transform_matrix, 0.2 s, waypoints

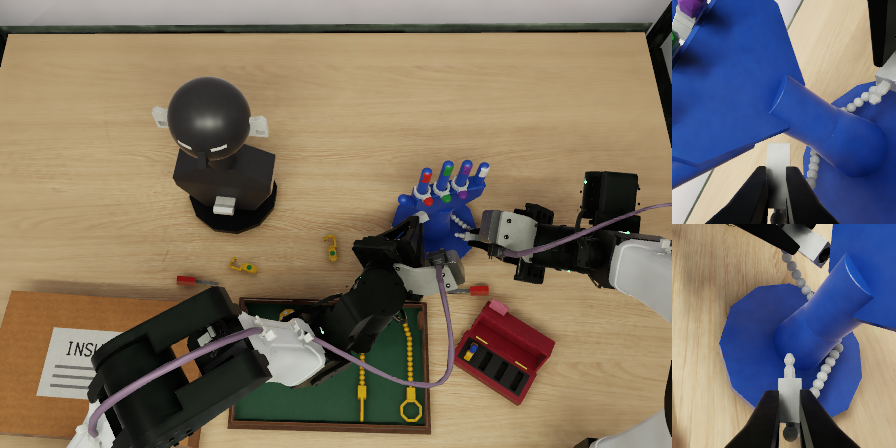R 337 -216 59, 36 73 -58, 92 -18 34, 11. L 344 -119 84, 85 -48 -21, -44 -44 -78, 11. Camera 6 -1 871, 40 -1 -92, -1 -100 1
right matrix: -0.147 0.922 0.358 0.337 0.656 -0.180 0.733 -0.216 0.740 0.342 -0.579 0.059; gripper: 0.011
left matrix: -0.288 -0.440 0.851 0.344 -0.757 -0.440 -0.483 -0.119 0.587 -0.783 -0.206 0.084; gripper: 0.011

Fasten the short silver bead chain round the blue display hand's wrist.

right matrix: -0.329 0.897 0.294 0.335 0.642 -0.015 0.766 -0.203 0.692 0.441 -0.571 0.075; gripper: 0.000
left matrix: -0.469 -0.359 0.807 0.328 -0.804 -0.205 -0.559 -0.128 0.366 -0.911 -0.192 0.075; gripper: 0.000
